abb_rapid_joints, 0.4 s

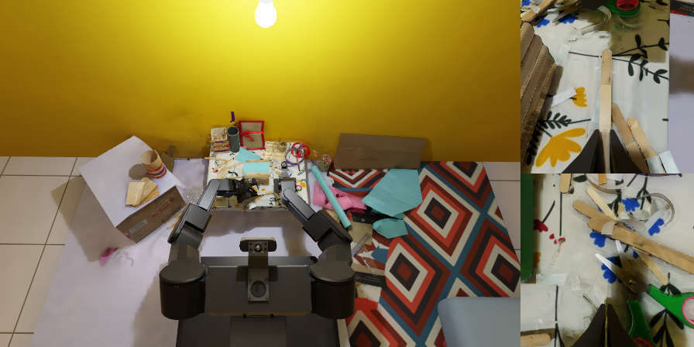R joints -36 15 50 -76 -35 -38 65, 534 -117 34, 43 2 -90, 5 -100 0, 1. L joints 38 -12 -34 52 14 -61 -24, 494 18 23, 13 -74 -66, -99 -17 0, 8. Camera -115 -2 1321, 49 0 -87, 0 -100 1
T_ROB_R: MoveAbsJ [-35.7,15.4,49.7,-75.7,-35.1,-38.4,65.4], vmax, fine, tool0;
T_ROB_R: g_MoveTo 1.4;
T_ROB_L: MoveAbsJ [38.2,-11.7,-34.2,52.4,13.8,-61.2,-24.2], vmax, fine, tool0;
T_ROB_L: g_MoveTo 7.9;

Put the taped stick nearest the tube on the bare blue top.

T_ROB_R: MoveAbsJ [-35.9,13.8,50.0,-74.8,-34.4,-41.9,65.4], vmax, fine, tool0;
T_ROB_R: g_MoveTo 0.0;
T_ROB_L: MoveAbsJ [38.7,-12.1,-35.2,53.0,9.8,-61.2,-19.8], vmax, fine, tool0;
T_ROB_L: g_MoveTo 0.0;
